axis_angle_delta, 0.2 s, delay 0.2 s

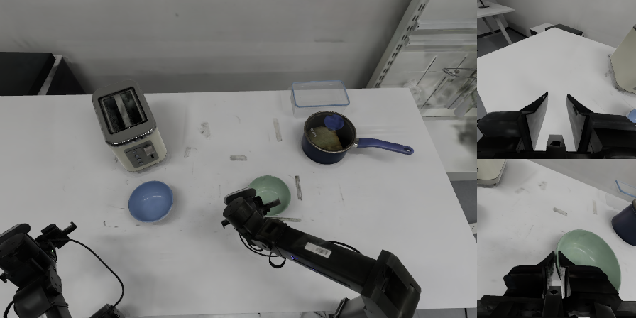R 323 -54 62, 73 6 -68, 28 -94 22, 4. L 204 464 160, 61 55 -58, 67 -74 0, 34. Camera -1 -21 862, 51 -1 -86, -2 -100 0

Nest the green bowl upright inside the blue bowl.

right position: -0.5 4.3 3.5; rotation: 0.02 -0.16 0.99 8.7; gripper: 0.0
left position: 0.0 0.0 0.0; rotation: 0.02 -0.97 -0.23 0.1; gripper: 3.6
